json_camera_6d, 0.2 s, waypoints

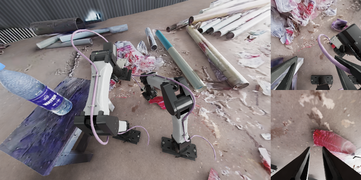R 119 76 739, 14 62 77, 86 -47 22, 29. L -80 -82 579, 21 17 96, 97 13 -23, 90. Camera 707, -12 -59 -80
{"right": {"position": [0.119, 0.076, 0.739], "rotation": [-0.498, -0.630, 0.596, 0.856, -0.466, 0.223], "gripper": 0.029}, "left": {"position": [-0.080, -0.082, 0.579], "rotation": [0.160, -0.978, 0.134, 0.965, 0.127, -0.227], "gripper": 0.090}}

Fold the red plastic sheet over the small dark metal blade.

{"right": {"position": [0.114, 0.075, 0.751], "rotation": [-0.331, -0.721, 0.609, 0.935, -0.339, 0.107], "gripper": 0.030}, "left": {"position": [-0.080, -0.082, 0.579], "rotation": [0.160, -0.978, 0.133, 0.965, 0.127, -0.228], "gripper": 0.090}}
